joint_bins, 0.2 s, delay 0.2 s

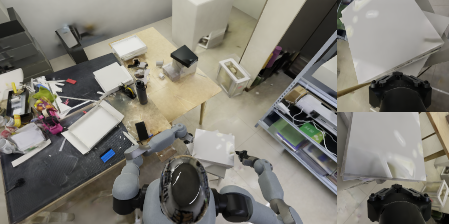R joints -81 33 22 79 -21 15 -26, 445 -472 -71, 63 25 -73, 77 -13 62, 0. L joints 25 -79 34 -66 31 10 59, 505 -124 -69, 14 -42 -90, -79 51 -35, 0. Camera -92 35 1283, 55 4 -84, 6 -100 0

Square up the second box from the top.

131 130 126 126 128 132 127 0 124 127 135 135 117 123 122 0
